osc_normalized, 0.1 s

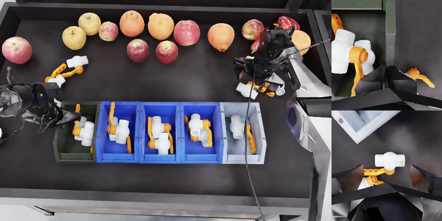R 507 -281 90, 9 -6 -99, 56 83 0, 85. L 370 310 71, 14 -1 -99, 0 100 -1, 2. Camera -3 1 845, 48 0 -88, 0 -100 1

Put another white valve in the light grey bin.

[0.016, -0.008, -0.087, 0.000, -0.002, 0.003, -1.00, 0.000, 0.000, 0.000, 0.000, 0.000, 0.000, 1.00]
